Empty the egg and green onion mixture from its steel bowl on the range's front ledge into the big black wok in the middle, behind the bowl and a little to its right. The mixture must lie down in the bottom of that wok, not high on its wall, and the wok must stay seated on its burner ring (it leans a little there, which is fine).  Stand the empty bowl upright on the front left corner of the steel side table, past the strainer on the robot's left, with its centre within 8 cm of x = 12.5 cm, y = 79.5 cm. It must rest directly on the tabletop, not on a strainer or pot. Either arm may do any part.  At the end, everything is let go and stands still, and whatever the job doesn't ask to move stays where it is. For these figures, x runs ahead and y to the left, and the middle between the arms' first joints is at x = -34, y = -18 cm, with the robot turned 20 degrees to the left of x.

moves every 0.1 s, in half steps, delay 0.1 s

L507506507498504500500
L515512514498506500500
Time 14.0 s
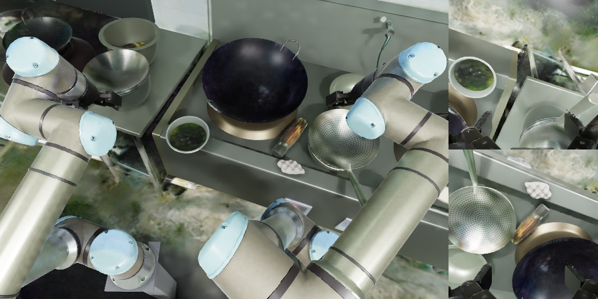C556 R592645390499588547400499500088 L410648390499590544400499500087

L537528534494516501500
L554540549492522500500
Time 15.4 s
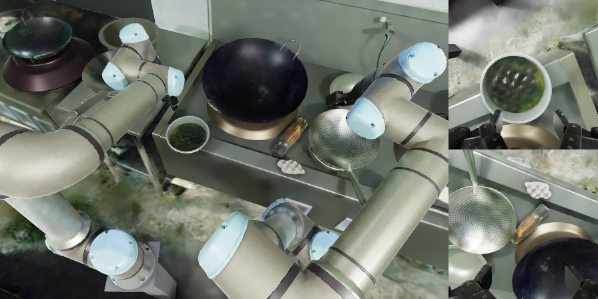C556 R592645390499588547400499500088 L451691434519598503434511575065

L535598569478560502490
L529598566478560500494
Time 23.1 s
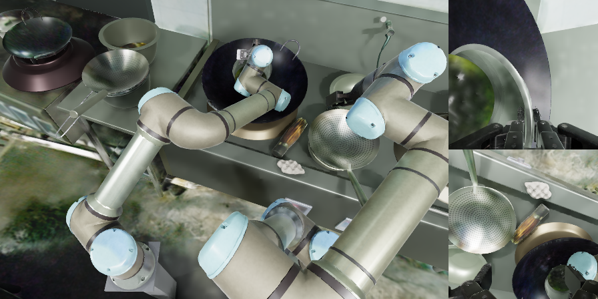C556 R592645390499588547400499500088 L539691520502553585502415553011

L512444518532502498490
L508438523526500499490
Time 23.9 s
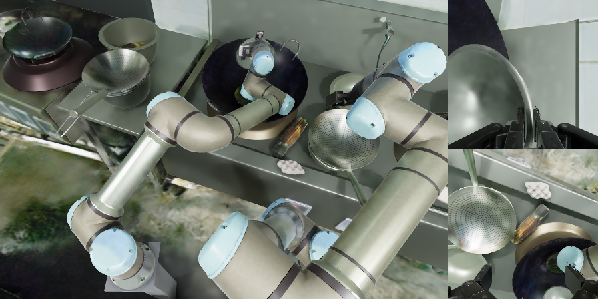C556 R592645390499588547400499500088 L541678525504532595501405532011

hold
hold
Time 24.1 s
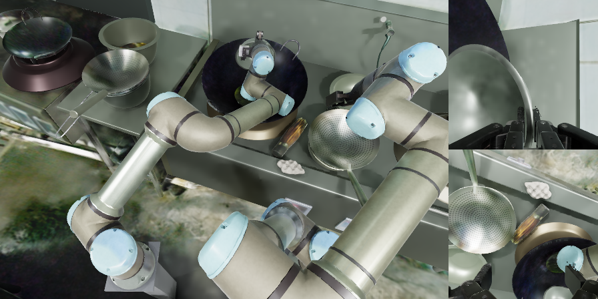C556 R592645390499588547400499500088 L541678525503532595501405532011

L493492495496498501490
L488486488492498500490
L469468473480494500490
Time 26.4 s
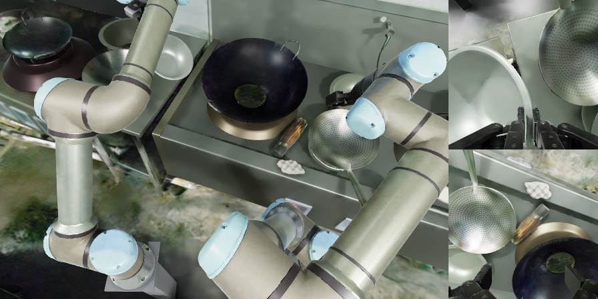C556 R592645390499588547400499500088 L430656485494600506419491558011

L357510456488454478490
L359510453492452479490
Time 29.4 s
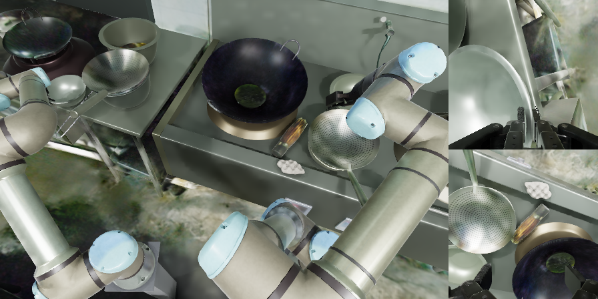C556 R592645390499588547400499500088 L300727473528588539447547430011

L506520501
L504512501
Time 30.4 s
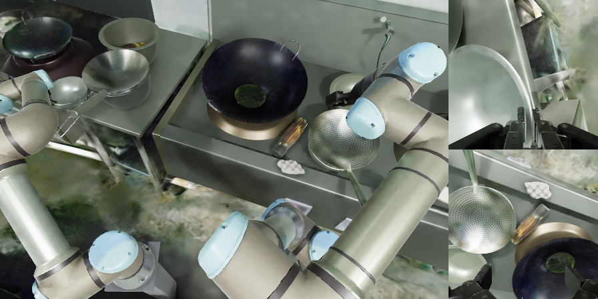C556 R592645390499588547400499500088 L301730473528588538447547430011

L500500500500500500529
L500500498500500500539
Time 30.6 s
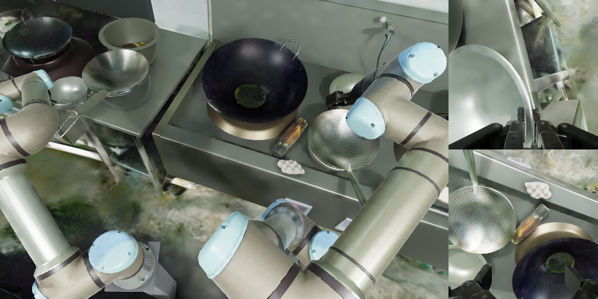C556 R592645390499588547400499500088 L301730473528588538447547430016

L500498498500500500530
L497486493500500500518
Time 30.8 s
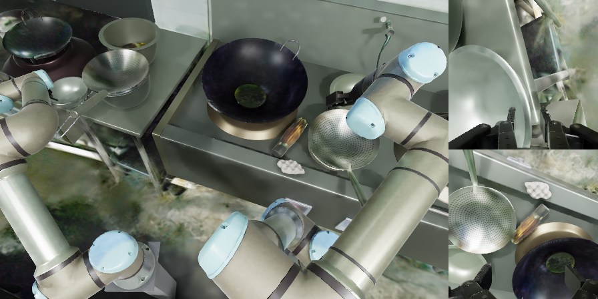C556 R592645390499588547400499500088 L301730473528588538447547430039

L492474491500500500506
L484442481502500500505
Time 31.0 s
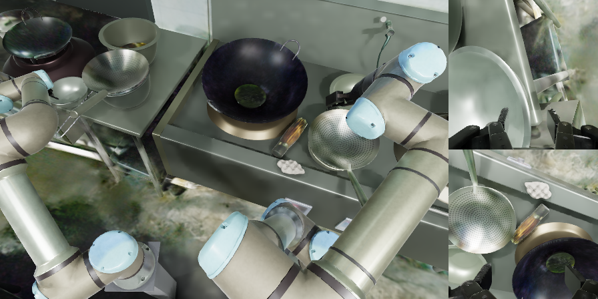C556 R592645390499588547400499500088 L301729473528588538447547430050

L479420477
L481400475502500502507
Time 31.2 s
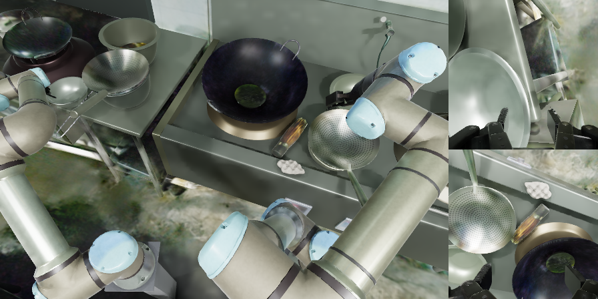C556 R592645390499588547400499500088 L299725471528588538447548430053

L484398481
L490420488500500500505
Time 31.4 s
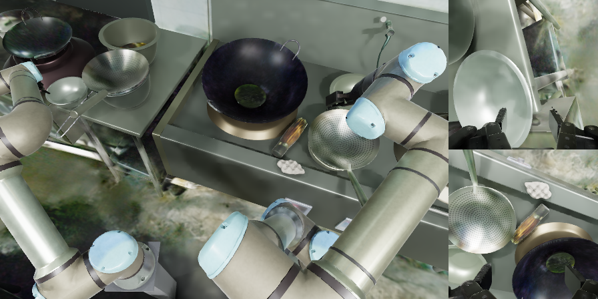C556 R592645390499588547400499500088 L298716469528588539447548430056

L493444493
L498474498
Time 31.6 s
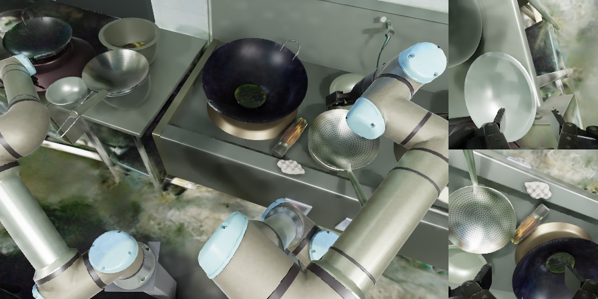C556 R592645390499588547400499500088 L297709468528588539447548430059

L498490498
L498494498
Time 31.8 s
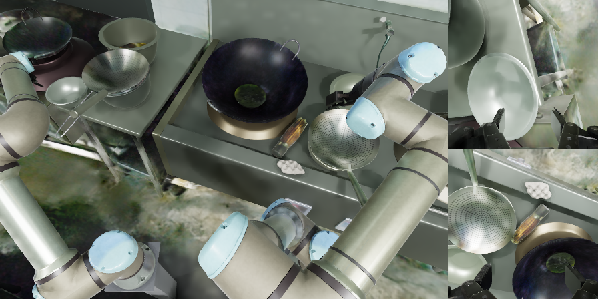C556 R592645390499588547400499500088 L297707468528588538447548430060

L498496498
L500496500
L500496500
hold
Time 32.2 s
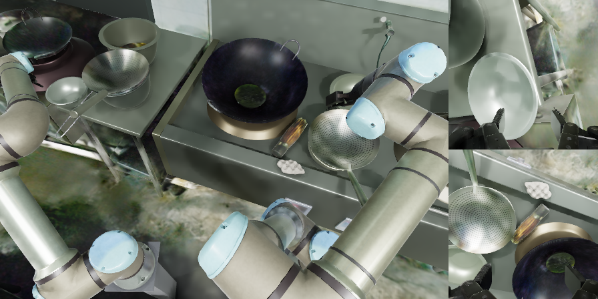C556 R592645390499588547400499500088 L297707467528588538447548430060

hold
hold
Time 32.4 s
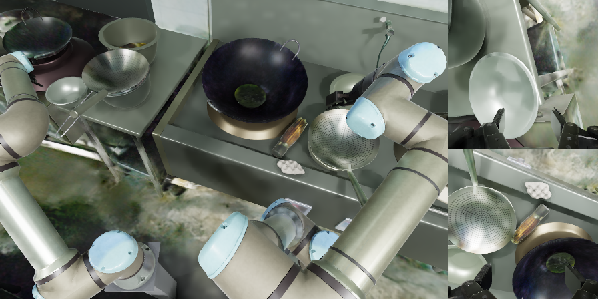C556 R592645390499588547400499500088 L297707467528588539447548430060

hold
hold
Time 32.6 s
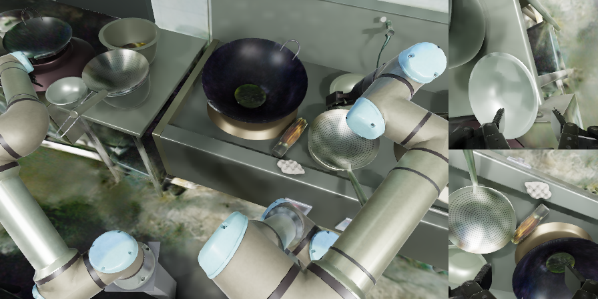C556 R592645390499588547400499500088 L297707467528588539447548430060

hold
hold
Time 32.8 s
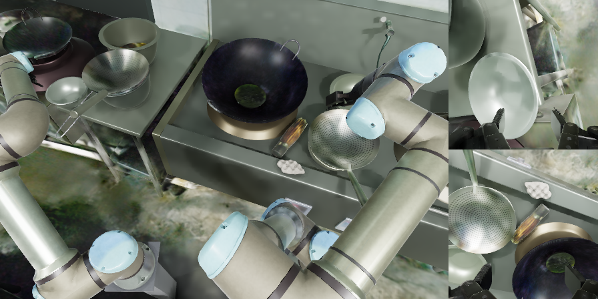C556 R592645390499588547400499500088 L297707467528588539447548430060

hold
hold
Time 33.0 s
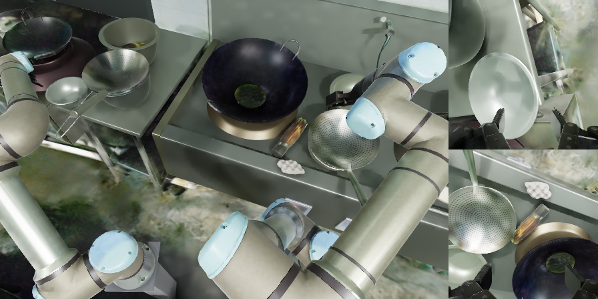C556 R592645390499588547400499500088 L297707467528588539447548430060

hold
hold
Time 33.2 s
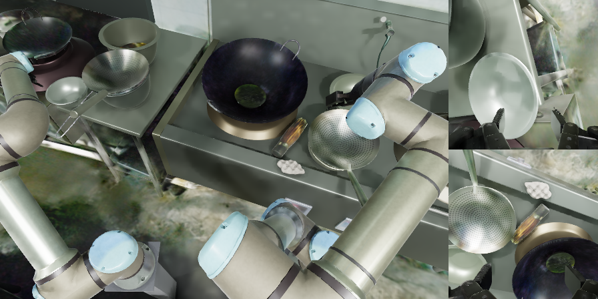C556 R592645390499588547400499500088 L297707467528588539447548430060

hold
hold
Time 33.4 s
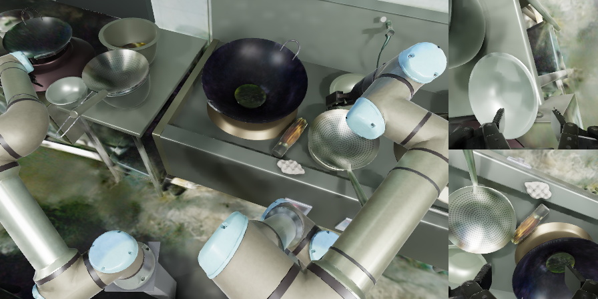C556 R592645390499588547400499500088 L297707467528588539447548430060

hold
hold
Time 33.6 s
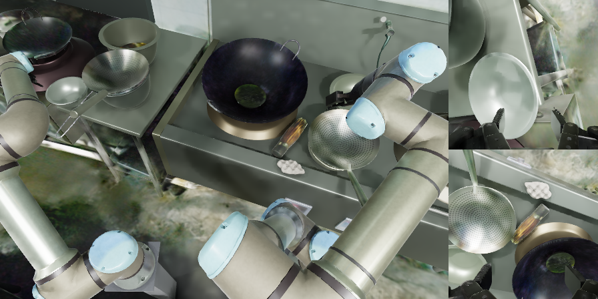C556 R592645390499588547400499500088 L297707467528588539447548430060

done
